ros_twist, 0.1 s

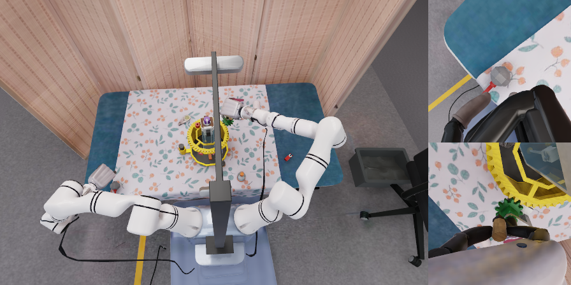R 491 -96 255, 16 -8 -98, 45 89 0, 17, tips -7 99 116, -21 114 146, -26 82 95, -39 82 75, -57 86 66. L 251 524 139, 10 12 -99, 76 -65 0, 22, tips 15 94 113, 38 122 139, 39 81 90, 54 82 79, 65 87 60. Camera -183 14 1245, 48 -2 -88, -6 -100 -2

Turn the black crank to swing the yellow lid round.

right_twist: {linear: {x: 0.016, y: 0.071, z: -0.003}, angular: {x: 0.00, y: 0.00, z: 0.00}}
right_gripper: {position: 0.008}
right_thumb: {thumb_x: 0.000, thumb_y: 0.000, thumb_z: 0.000}
right_index: {index_x: 0.000, index_y: 0.000, index_z: 0.000}
right_middle: {middle_x: 0.000, middle_y: 0.000, middle_z: 0.000}
right_ring: {ring_x: 0.000, ring_y: 0.000, ring_z: 0.000}
right_little: {little_x: 0.000, little_y: 0.000, little_z: 0.000}
left_twist: {linear: {x: 0.000, y: 0.000, z: 0.000}, angular: {x: 0.00, y: 0.00, z: 0.00}}
left_gripper: {position: 0.028}
left_thumb: {thumb_x: 0.000, thumb_y: 0.000, thumb_z: 0.000}
left_index: {index_x: 0.000, index_y: 0.000, index_z: 0.000}
left_middle: {middle_x: 0.000, middle_y: 0.000, middle_z: 0.000}
left_ring: {ring_x: 0.000, ring_y: 0.000, ring_z: 0.000}
left_little: {little_x: 0.000, little_y: 0.000, little_z: 0.000}
